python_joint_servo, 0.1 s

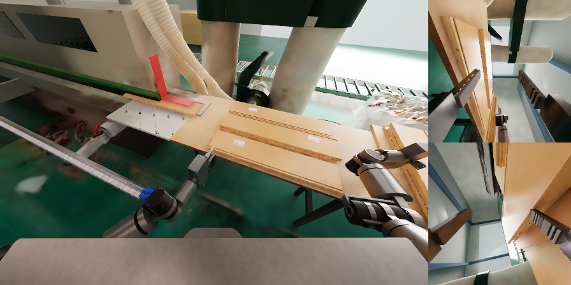R joints 139 -70 90 32 -70 -68 10, 439 -937 136, 7 -98 -16, 8 16 -98, 78. L joints -84 -104 151 -95 -100 -32 26, 474 7 117, 88 -48 1, -1 0 100, 50. Torso joints 43. Base. Camera 84 2 629, 67 -1 -74, 0 -100 1
right.servo_j([2.419, -1.216, 1.577, 0.556, -1.223, -1.178, 0.173])
right.gripper.move(0.078)
left.servo_j([-1.473, -1.811, 2.637, -1.657, -1.751, -0.567, 0.457])
left.gripper.move(0.050)
torso.move(0.043)
base.move(0.000, 0.000, 0.000)

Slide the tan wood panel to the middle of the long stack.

right.servo_j([2.416, -1.190, 1.583, 0.543, -1.216, -1.150, 0.179])
left.gripper.move(0.049)
